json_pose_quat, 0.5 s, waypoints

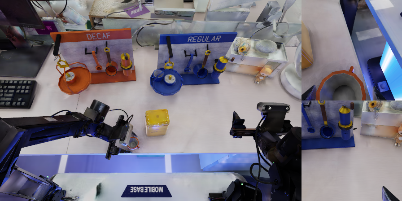R 235 -327 209, 91 1 -42, 1 -100 0, 87. L 188 55 30, -18 -80 -57, -97 23 -1, 62. Camera 0 -5 716, 48 -2 -88, 1 -100 2
{"right": {"position": [0.235, -0.327, 0.209], "rotation": [0.002, -0.844, -0.006, -0.537], "gripper": 0.087}, "left": {"position": [0.188, 0.055, 0.030], "rotation": [0.362, 0.549, -0.695, 0.290], "gripper": 0.062}}

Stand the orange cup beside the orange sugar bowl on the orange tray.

{"left": {"position": [0.188, 0.054, 0.030], "gripper": 0.031}}
